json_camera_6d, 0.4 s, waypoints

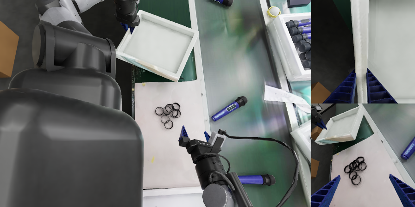R 159 109 713, -8 -65 76, 91 27 32, 103. L -136 -376 923, -1 28 96, 92 38 -10, 21. Camera 874, 0 -27 -96
{"right": {"position": [0.159, 0.109, 0.713], "rotation": [0.410, -0.714, -0.568, 0.909, 0.266, 0.322], "gripper": 0.103}, "left": {"position": [-0.136, -0.376, 0.923], "rotation": [0.397, -0.881, 0.258, 0.918, 0.383, -0.104], "gripper": 0.021}}

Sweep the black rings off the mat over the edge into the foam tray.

{"right": {"position": [0.163, 0.091, 0.726], "rotation": [0.579, -0.620, -0.530, 0.813, 0.389, 0.434], "gripper": 0.103}, "left": {"position": [-0.167, -0.347, 0.913], "rotation": [0.582, -0.783, 0.217, 0.813, 0.561, -0.159], "gripper": 0.010}}
